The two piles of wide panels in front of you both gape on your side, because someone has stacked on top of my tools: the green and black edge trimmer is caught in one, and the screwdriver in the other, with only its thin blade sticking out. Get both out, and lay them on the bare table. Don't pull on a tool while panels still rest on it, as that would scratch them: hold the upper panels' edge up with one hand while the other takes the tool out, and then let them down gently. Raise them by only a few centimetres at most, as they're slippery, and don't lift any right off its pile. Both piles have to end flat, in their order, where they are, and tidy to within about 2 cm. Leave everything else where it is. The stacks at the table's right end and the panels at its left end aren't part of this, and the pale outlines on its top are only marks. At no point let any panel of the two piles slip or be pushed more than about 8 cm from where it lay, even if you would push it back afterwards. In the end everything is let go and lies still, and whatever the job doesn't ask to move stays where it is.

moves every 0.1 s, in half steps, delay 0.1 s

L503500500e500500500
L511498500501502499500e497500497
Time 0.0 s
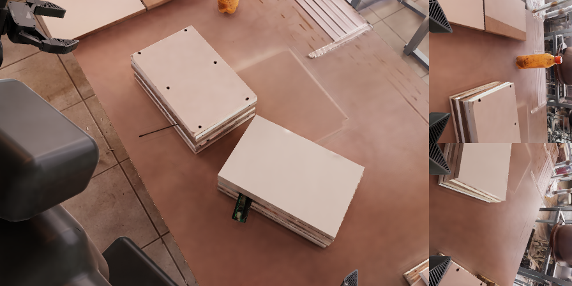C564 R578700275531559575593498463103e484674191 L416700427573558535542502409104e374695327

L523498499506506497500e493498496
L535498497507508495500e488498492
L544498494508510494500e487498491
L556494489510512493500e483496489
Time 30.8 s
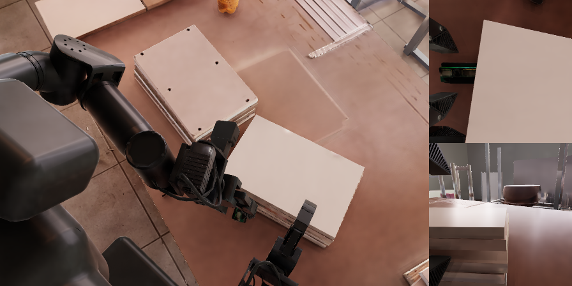C564 R551719315550529581485596475102e484672189 L514730315534594493589466469057e425668369

R506500514 L504510498
R503502514 L503510497
R502502513 L501508499e513486504
R502502513 L500508497e513484507
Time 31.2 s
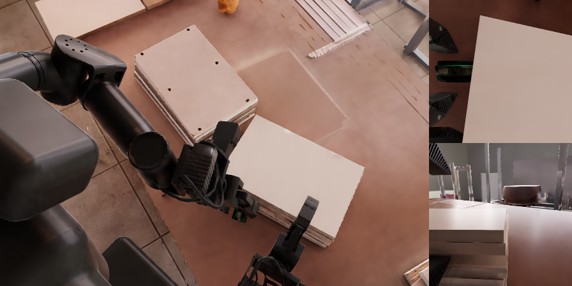C564 R553719317550529581485596475102e485674191 L515731315534594493589466469057e426667369

R502502510 L503504503
R500498506
R497494503
R497490503
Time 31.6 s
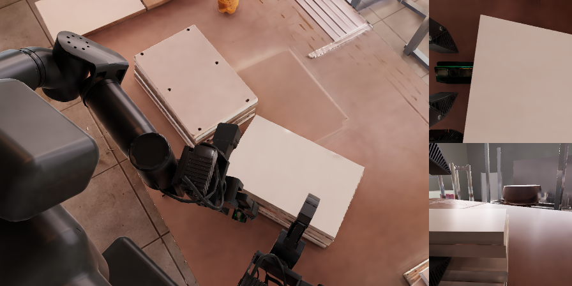C564 R553719318550529581485596475102e485675192 L515732315534594493589466469057e427666370

R500488500
R501490501 Le509488502
R501488501 L500500500500498500460e510486504
R503484503 L503498503501500499460
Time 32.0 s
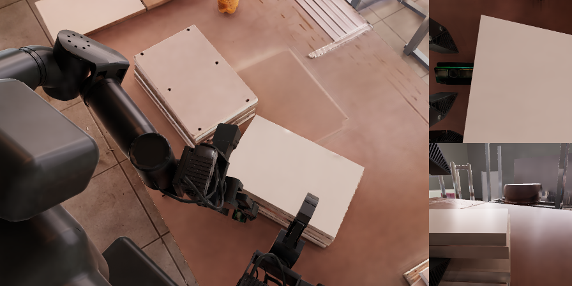C564 R552719318550530581484595474102e485674191 L515732315534594494589466469049e427665370

R503480503 L501498499500500500460
R504476501 L499500499500500500468
R506480503 L500500500500500500468
R506486503 L500500500500500500468
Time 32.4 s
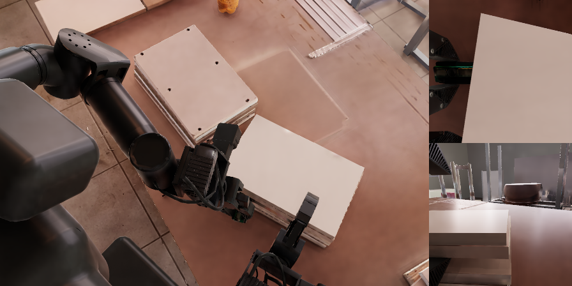C564 R552717318549531581484595474102e485674191 L515732315534594494589466469034e428664370

R506488503
R506488503
R506488503
R506488503
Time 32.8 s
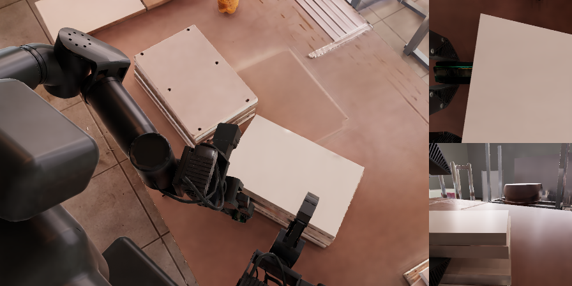C564 R552717318550531581484595474102e485674191 L515732315534594494589466469034e428664370

R503490503
R501494501
hold
hold
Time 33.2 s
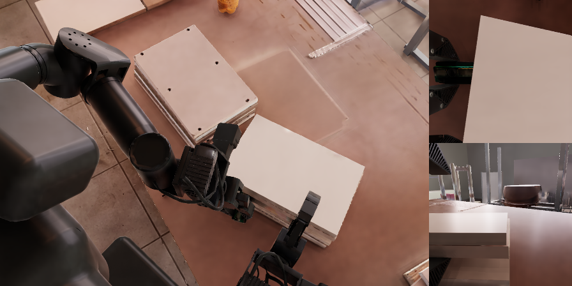C564 R553716318550530581484595475102e485674191 L515732315534594494589466469034e428664370

hold
L497498489
L493496478
L490496469
L489500468
L487502469
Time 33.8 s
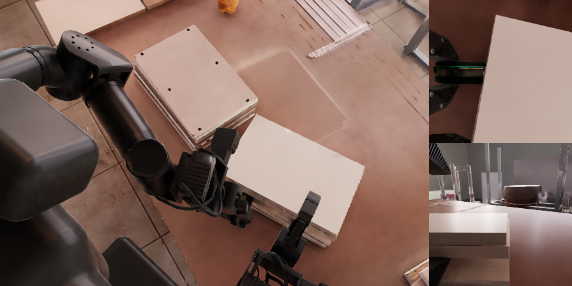C564 R553716318550530581484595475102e486674191 L514731311534594494589466469034e429665368

L487500469
L489500471
L490500469e516496488
L489502468e518494489
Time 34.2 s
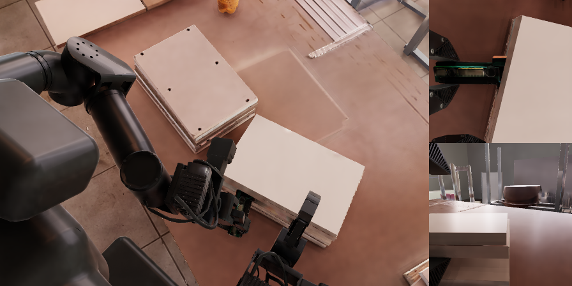C564 R553716318550530581484595475102e486674191 L511732305534594494589466470034e431666366

L490498469
L493498475
L490502475
L489506474500502500490
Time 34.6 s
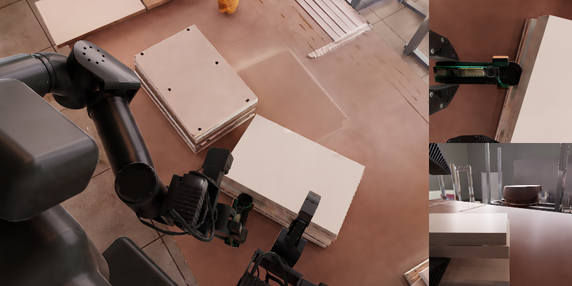C564 R553716318550530581484595475102e486674191 L510731300534594494589466469034e434666364

L487506469500504500490
L487506469500504500490
L491504478
R500504500 L489512485499508501490
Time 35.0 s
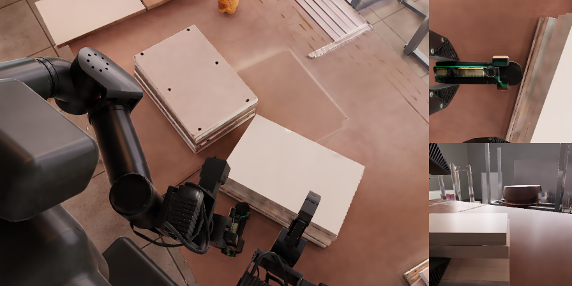C564 R553716318550530581484595475102e486674191 L508733295534594493588466467034e435667361

R500508500499500501500 L490520488500512500490
R499512501497500503500 L487528491501514501490
R499516501 L487528493501512501490
R497518500494500503500 L488528495500512500490
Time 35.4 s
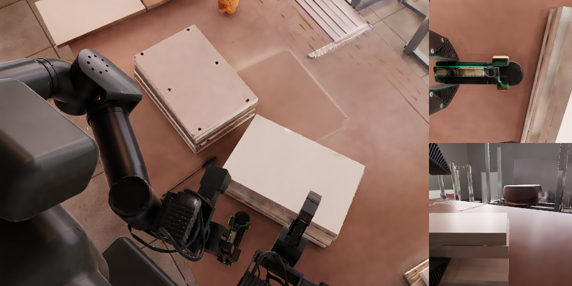C564 R553717318550530581484595474103e486674191 L506736291533594490584465459034e434667362

R496520502493500505500 L487528493500512500490
R496518502496500504500 L489526498500510503490
R497518503496500504500 L494522500
R496522502492500506500 L497520503
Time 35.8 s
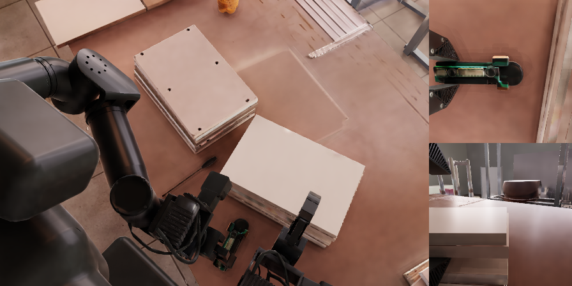C564 R553719318550534580483594471103e487674192 L504740290532594487581466453034e433668362

R496522502485500511500 L497514503500500500516e484520494
R497518503481500512500 L499506501500500500516e483520495
R499512504477500517500 L499504504500498500514
R497514503472500518500 L497504503501498501506
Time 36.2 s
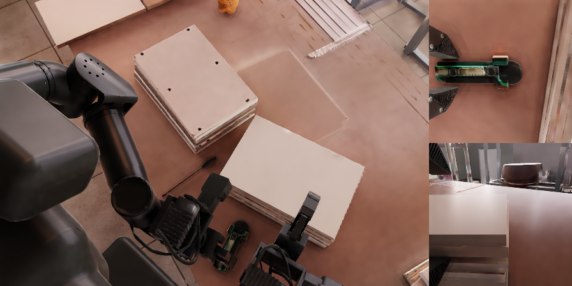C564 R553724318546550574474587458103e490675194 L504742289533594487581465452046e431670361

R499510504472500518500 L496498504501500501505
R497512503471498520500 L497490503
R496516502474498517500 L499482501500500500508
R496518499475500515500 L502476504500498500507e496502502
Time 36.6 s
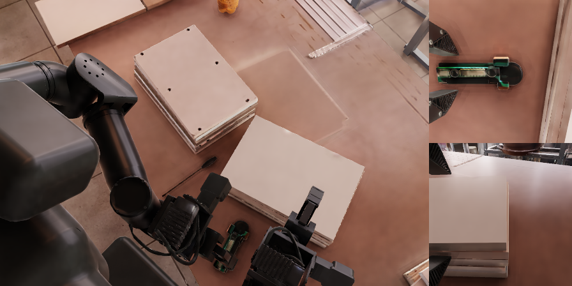C564 R554725318539568562465574442103e496676198 L503741289532594487581466452052e431670362

R488518492485500511500 L502472504500498500513e496500502
R488514489492500506500 L501472501500500500511
R485518484495500506500 L501476501500500500507
R485518481496500504500 L504476504500500500511
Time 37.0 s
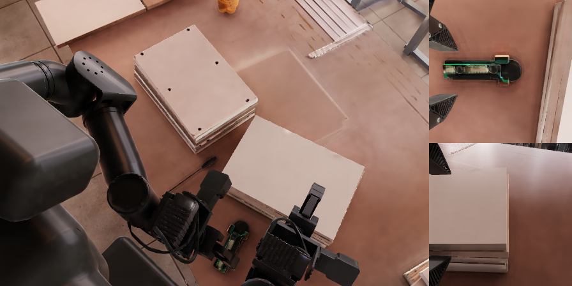C564 R553726318536573558462568438103e499677200 L503736290532594488581466452064e431670362

R485516478 L501476501500500500509
R484516479 L503476503500500500507
R487516482 L501478501
R486510479 L503474503500498497506
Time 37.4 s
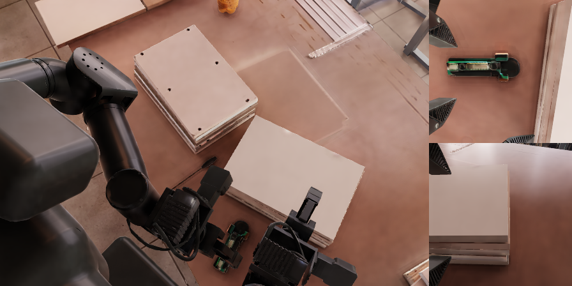C564 R551726315536573558462568438103e498675197 L503732290531594487581467452073e432668363

R486502476 L501470501500498497506
R485500475 L503468500500500500505e516476509
R486506479 L504478501e517474508
R485504478496500504500 L506478503
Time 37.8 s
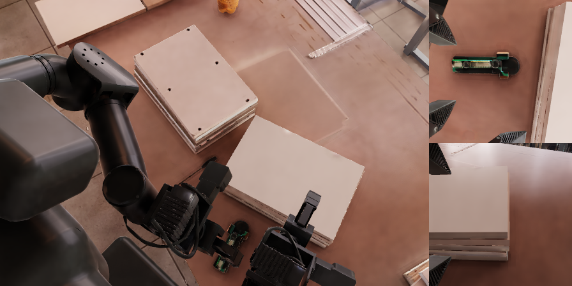C564 R550724313536573558463569438103e497674195 L503727290531594487582466453078e433666364

R483498477 L500482500
R486500479 L500486500
R491510486 L503492500
R493516490 L501496501e507490504
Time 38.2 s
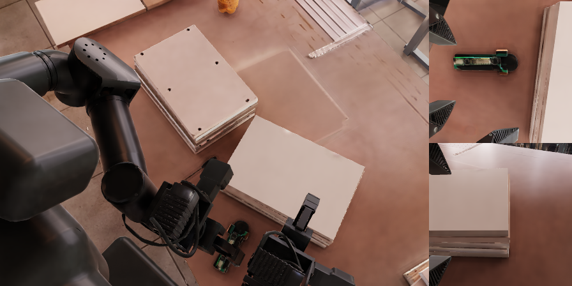C564 R548721311536573558463569438103e496672193 L503724290532594487581466452078e435664365

R493516490 Le506490503
R493516490
R494516492
R497512494
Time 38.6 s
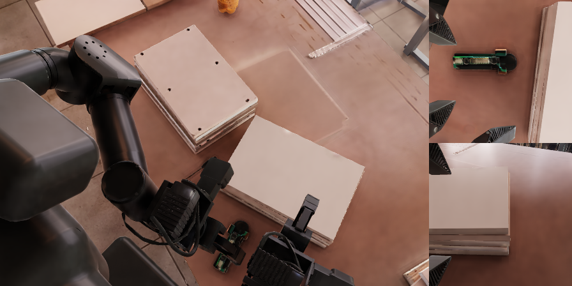C564 R548722310536574558462568437103e496672192 L504724290532594487581466453078e435663365

R497508497
R496504499
hold
hold
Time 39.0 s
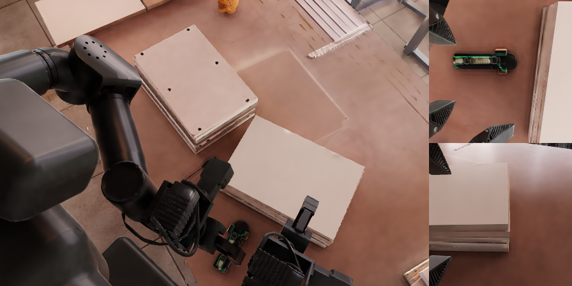C564 R548723310535574557461567437103e496672192 L504724290532594487581466453078e436663365

hold
hold
hold
hold
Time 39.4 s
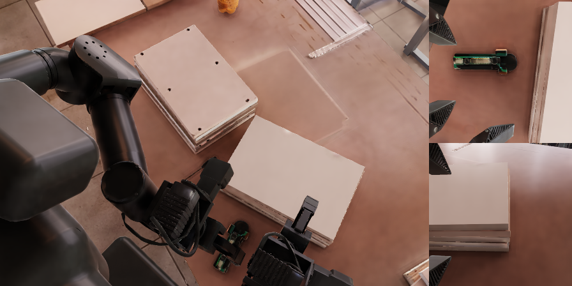C564 R548723310535574557461567437103e496672192 L504724290532594487581466453078e436662365

hold
hold
hold
hold
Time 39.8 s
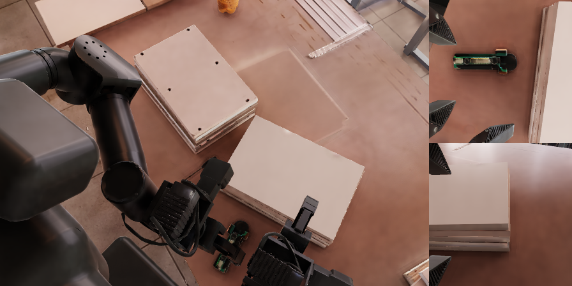C564 R548723310535574557461567437103e496672192 L504724290532594487581466453078e436662365

hold
hold
hold
hold
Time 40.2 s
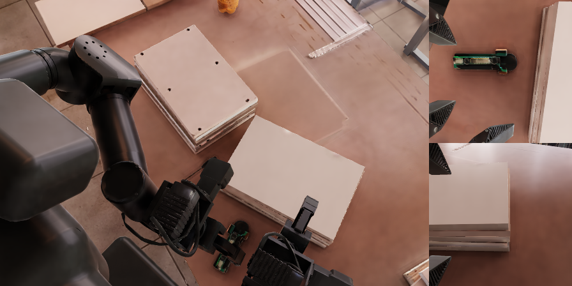C564 R548723310535574557461567437103e496672192 L504724290532594487581466453078e436662365

done
